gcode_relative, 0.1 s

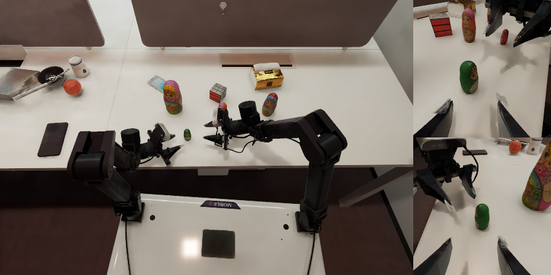R 307 61 81, 1 94 -35, 100 -2 0, 49. L 271 184 47, 54 -77 -34, -81 -58 3, 54. Camera -187 45 866, 51 2 -86, 6 -100 1

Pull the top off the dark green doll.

T1 G91 G1 X-0.5 Y8.4 Z-3.4 A0.7 B-0.1 C0.0 S50.4
T2 G91 G1 X4.7 Y-0.7 Z-5.4 A-0.1 B-0.2 C0.3 S54.3
